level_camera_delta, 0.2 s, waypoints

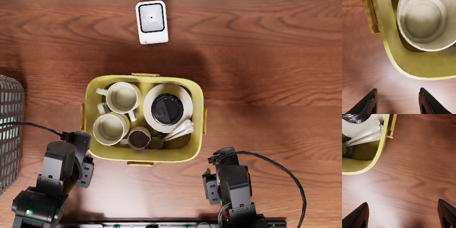R 139 786 -198, -6 96 29, 98 0 21, 63. L -227 814 -169, 6 98 20, 96 0 -27, 37. Camera 1018, 1 100 -7, 100 -1 0

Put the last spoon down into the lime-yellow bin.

done
